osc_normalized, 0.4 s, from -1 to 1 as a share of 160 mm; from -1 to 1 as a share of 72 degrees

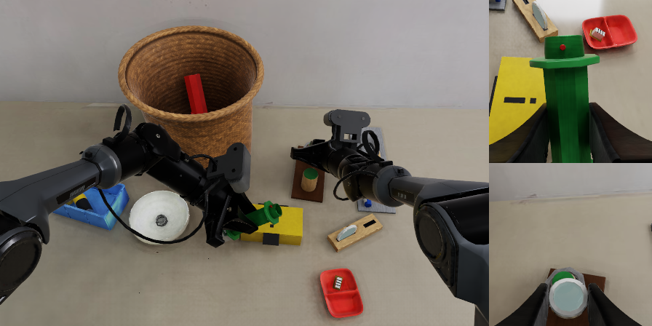R 554 -176 70, 80 18 -57, 8 -98 -19, 27. L 346 -30 118, -9 -71 -70, -99 2 11, 26. Camera -15 -27 723, 63 1 -78, 2 -100 0

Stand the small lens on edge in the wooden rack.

[-0.282, -0.248, -0.002, 0.290, 0.202, -0.330, 0.54, 0.000, 0.000, 0.000, 0.000, 0.000, 0.000, 1.00]
